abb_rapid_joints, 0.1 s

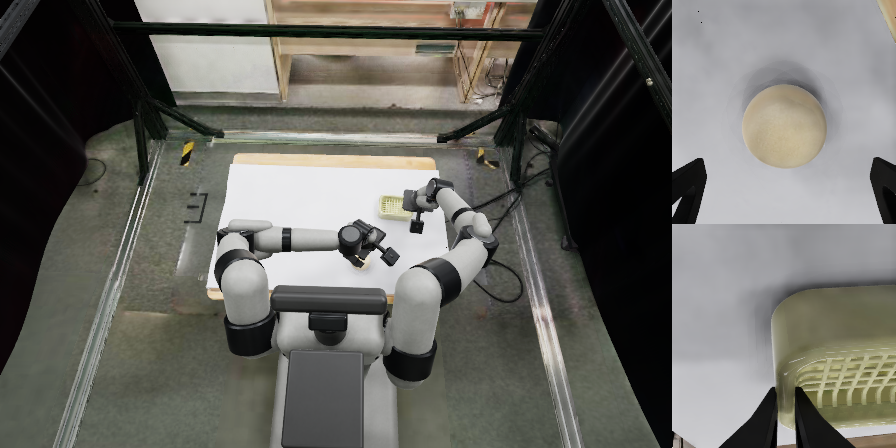R joints -52 35 -61 -59 -85 -40 -18, 542 -252 40, 35 5 -94, 7 99 8, 9. L joints -46 18 -81 -112 -42 52 -83, 329 -78 91, 0 -1 -100, -82 57 -1, 89. Camera -193 -22 1206, 49 3 -87, 4 -100 -1
T_ROB_R: MoveAbsJ [-51.6,35.1,-61.2,-59.1,-85.3,-39.6,-18.0], vmax, fine, tool0;
T_ROB_R: g_MoveTo 9.0;
T_ROB_L: MoveAbsJ [-46.1,17.5,-80.6,-112.2,-42.0,52.1,-83.1], vmax, fine, tool0;
T_ROB_L: g_MoveTo 89.2;

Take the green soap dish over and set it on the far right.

T_ROB_R: g_MoveTo 39.7;
T_ROB_L: MoveAbsJ [-45.6,17.7,-80.6,-111.3,-41.7,51.1,-82.2], vmax, fine, tool0;
T_ROB_L: g_MoveTo 89.8;
